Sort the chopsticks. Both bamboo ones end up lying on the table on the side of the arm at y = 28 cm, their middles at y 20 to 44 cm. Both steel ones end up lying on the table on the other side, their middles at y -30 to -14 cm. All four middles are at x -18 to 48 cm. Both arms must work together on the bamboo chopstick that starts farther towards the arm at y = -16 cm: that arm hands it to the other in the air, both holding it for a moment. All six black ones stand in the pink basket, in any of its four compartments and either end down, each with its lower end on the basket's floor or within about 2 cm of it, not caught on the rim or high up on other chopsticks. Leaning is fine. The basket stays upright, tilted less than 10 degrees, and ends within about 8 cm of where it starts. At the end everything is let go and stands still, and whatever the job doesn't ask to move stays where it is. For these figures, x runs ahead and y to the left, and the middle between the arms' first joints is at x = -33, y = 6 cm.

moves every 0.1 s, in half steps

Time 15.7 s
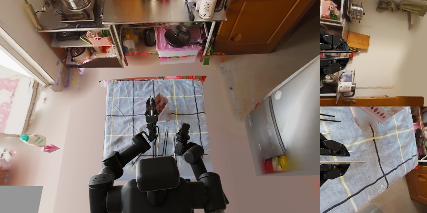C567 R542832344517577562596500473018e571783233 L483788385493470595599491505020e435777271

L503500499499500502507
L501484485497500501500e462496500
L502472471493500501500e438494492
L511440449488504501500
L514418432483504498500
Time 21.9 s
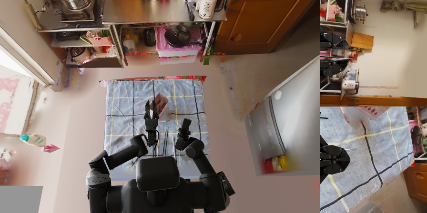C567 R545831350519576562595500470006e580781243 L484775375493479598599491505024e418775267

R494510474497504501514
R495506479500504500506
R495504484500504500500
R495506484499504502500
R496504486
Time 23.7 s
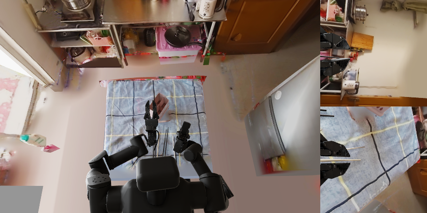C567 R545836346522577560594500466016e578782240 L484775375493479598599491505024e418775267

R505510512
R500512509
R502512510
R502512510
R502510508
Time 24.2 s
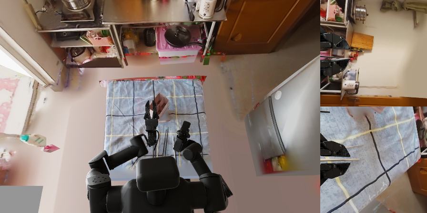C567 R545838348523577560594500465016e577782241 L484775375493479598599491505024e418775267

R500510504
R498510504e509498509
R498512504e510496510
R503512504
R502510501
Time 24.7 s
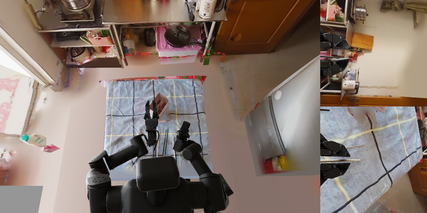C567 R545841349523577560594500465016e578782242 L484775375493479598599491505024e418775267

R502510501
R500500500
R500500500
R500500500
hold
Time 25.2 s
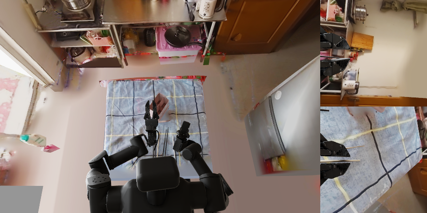C567 R545841349522577560594500465016e578782242 L484775375493479598599491505024e418775267

hold
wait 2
R502502501502500501491
R502502501502500501491
R503502499500500500487
R501500498500500500493
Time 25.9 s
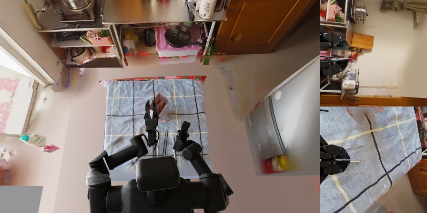C567 R545841349522576561594501465004e578782242 L484775375493479598599491505024e418775267

R501456498
R501410498
R500428509
R501470512
R498496504
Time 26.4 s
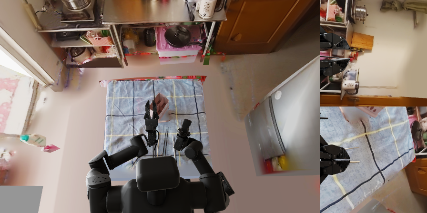C567 R545830349522576560594500465004e579781243 L484775375493479598599491505024e417775267

R499496502
R499496502
R498496504
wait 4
R483492498503496506498 L483502484493502496500
R468486496506492510498 L464504469487506495500
R457486491507488513498 L454510455481508492500
R449488489508486515498 L455512449481508490500
R450488487508486515498 L458514443481510490500
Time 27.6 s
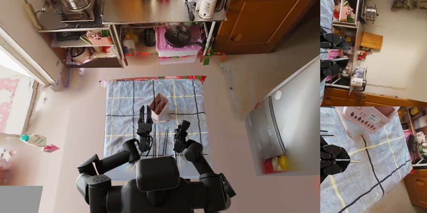C567 R535826349508574567596513474004e581781240 L475777365498493600599485501024e404771260

R469494490504492509498 L472510463488506493500
R469496490504492509498 L481516460488506493508e466488461
R456492490507488513498 L482526449483508489508
R448492488508486515498 L474538438479508489506
R469498490504490509498 L485522460486506492500
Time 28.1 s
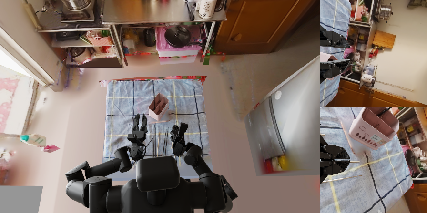C567 R525823347493570571596525485004e582780237 L469783354505507600597478497030e393766250

R469498490504490509498 L497526460486506492500
R457494491507488513498 L502536449482508491500
R448494488508486515498e495500479 L504550438479510489500
R467500489504492509498e495500484 L501532460488506493500
R467500489503492511498 L510534464488506493500
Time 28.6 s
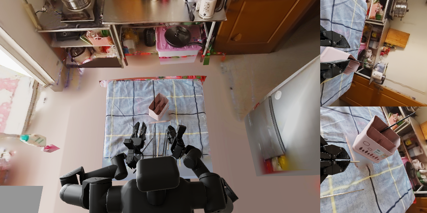C567 R515821346479564574594535496004e583779234 L469792343512519597595471494031e388763244

R455496492506488514498 L520542459482508491500
R450498487508486515498 L523554449479510489500
R470502488504492509498 L513532466486506492500e498500474
R470506488502492508498 L521534470486506492500e505506478
R459502492505490512498 L532544470482508491500
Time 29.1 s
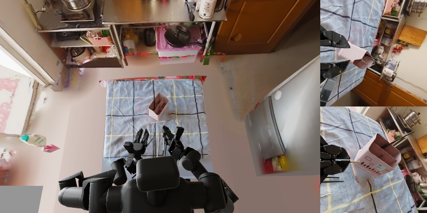C567 R504819345465556575589546508004e583779233 L475802333521532592592462493031e387763240

R454502489507488513498 L542554464479508489500
R471504491504492509498 L527536476488506493500
R481506492502496505498 L534534484488506493500
R485504494501496503498 L544542485481508492500
R481504492502496505498 L557546483481510490500
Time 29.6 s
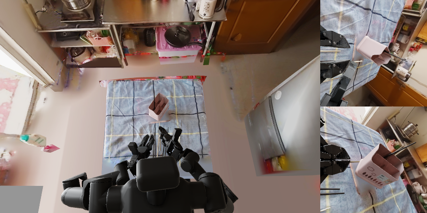C567 R497819343456551574585551515004e583779233 L485813327530544585589454493031e390766239

R488504496 L535526494488506493500
R497506496 L532522499489504494500
R499504497 L537520504489506494500
R499504497 L538520505489506494500
R499504497 L521510507495502497500e513512500
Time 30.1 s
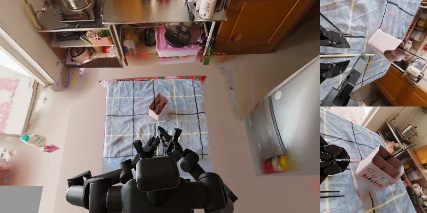C567 R497819343455550575584552516004e582779232 L493819326536551578586449494031e395769242

R499504497 L513510509e516514495
R499504497 L511516506
L512518504
L509514505
L509514505
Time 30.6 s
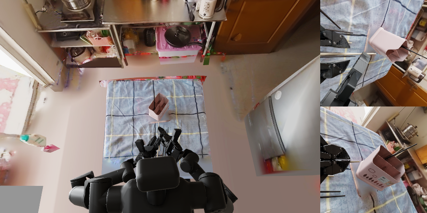C567 R496819343455550574584552516004e582779232 L496822327536551578586449494031e398772241

L505508503
L507508504
L507510504
L507510504
L505504503501500498469
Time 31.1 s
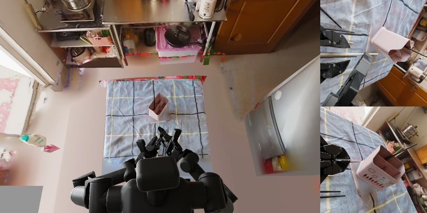C567 R496819343455550574584552515004e582779232 L497825328536551578586449494026e400773241

L504500502501500498469
L502498501500500500478
hold
hold
hold
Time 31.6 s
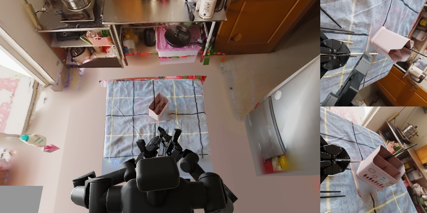C567 R496819343455550574584552515004e582779232 L497825328536551578586449494005e400773241

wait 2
R502500501500500500524
R502500501500500500524
R503496499500500500520
R505492498500500500508
R527474496 L478502499497498505496
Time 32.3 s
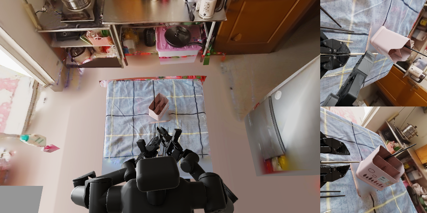C567 R497818343455550574584552515025e583779232 L497825328536551578586449494005e399772242

R547462493 L456502497496498512496
R544472485499500497489 L435502499493498517496
R529492472495498497489 L426504499491498520496
R517502468494498499492 L429500501494498520496
R527508462495498497500 L431502502495498518496
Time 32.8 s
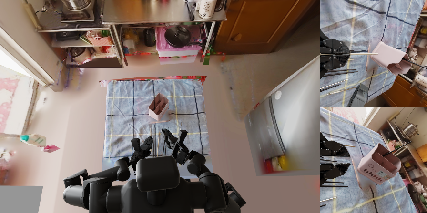C567 R505815337455553572584552514017e591774228 L482826327526561575593462498005e391766242

R531514451490498497500 L428508500492498519496
R530516453490498497500 L429508501492498519496e472472492
R527518458493498496500 L432508500494498520496e478476490
R527520458492498498500 L428516495491496520496
R524518460492498498500 L430518494492496519496
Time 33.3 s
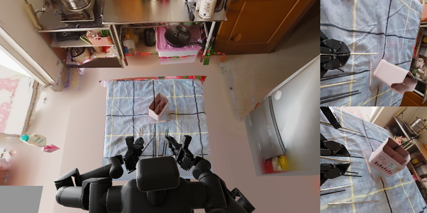C567 R512819326456559567585551512017e598768222 L465829326514570570598479502005e384759242

R522518464494498499500e512480473 L433520498494498520496
R519520465494498499500e511480472 L433528498491498520496
R519520469494500499500 L438528501492498519496
R519520469494498499500 L446530503495498518496
R520524467494498499500 L453540500493496517496
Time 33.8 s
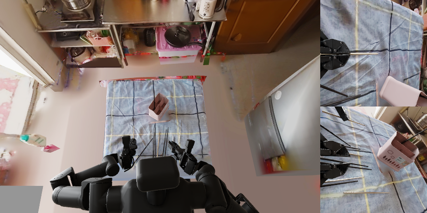C567 R517824318455563564586551510017e601763217 L450837325501575566600495504005e381755242

R518524471495498497500 L469536499495498513496
R516524475495500497500 L484524500498498508496
R512518482495500497500 L493512501498498504514
R509516484 L496506500499500502512
R507512490 L497500501500500500509
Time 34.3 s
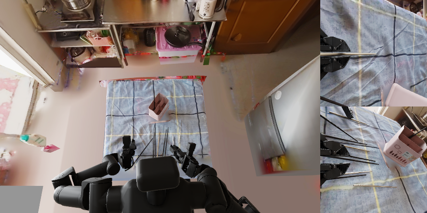C567 R520829313456566561586550508017e603760214 L448841325497577564600499505014e382756243

R506508494497498501500 L497496501
R502504496 L497480501
L496470503
L495468504
L496474503
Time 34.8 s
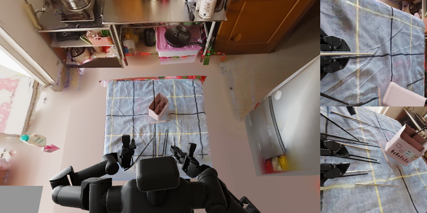C567 R521830313456567560586550508017e604760214 L448836325497577564600499505015e381754243

L496478503e497496494
L496482503e498498492
L496486498
L497486496
L496486498
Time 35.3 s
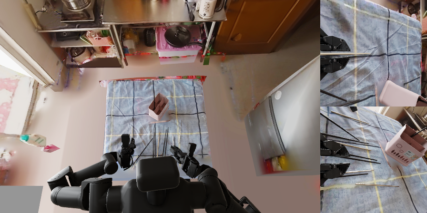C567 R520830313456567560586550508017e604760215 L448831325497577564600499505015e380753242

L496490500
L496494503
L496498503
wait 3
R497510514
R496520529
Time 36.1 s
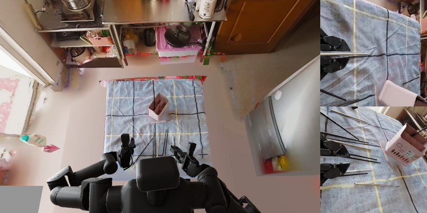C567 R520832314456567560586550508017e603761215 L447830325497577564600499505015e380753242

R492526532502502501500
R493530526
R494526511
R497518505
R497512501
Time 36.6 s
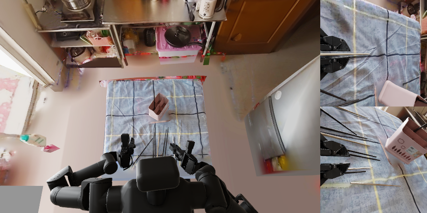C567 R520838318456566560586550508017e599765218 L447830325497577564600499505015e380753242

R498508499
R502504501501502485500
R504506500503502470500
R498504499502500467500
R498506499502498467500
